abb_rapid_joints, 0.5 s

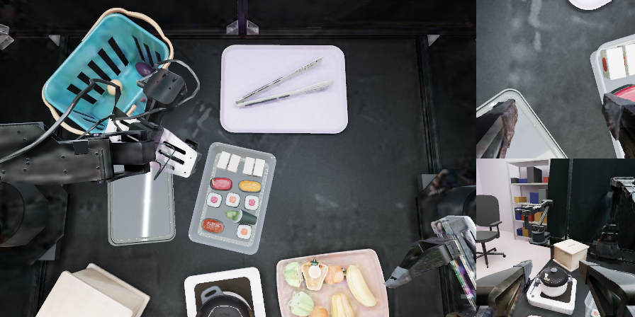R joints 21 -56 70 1 -14 0, -108 -197 300, -37 93 0, 93 37 3, 55. L joints 11 -5 27 22 52 -62, 134 119 154, 35 -22 -91, -44 -90 5, 54. Camera -4 -1 707, 18 1 -98, 1 -100 -1
T_ROB_R: MoveAbsJ [21.4,-55.9,69.8,0.8,-14.1,-0.3], vmax, fine, tool0;
T_ROB_R: g_MoveTo 55.2;
T_ROB_L: MoveAbsJ [11.1,-5.4,27.4,21.8,51.8,-62.4], vmax, fine, tool0;
T_ROB_L: g_MoveTo 53.8;

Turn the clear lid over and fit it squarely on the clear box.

T_ROB_L: MoveAbsJ [-4.0,-18.2,38.8,23.2,69.3,-94.3], vmax, fine, tool0;
T_ROB_L: g_MoveTo 55.2;
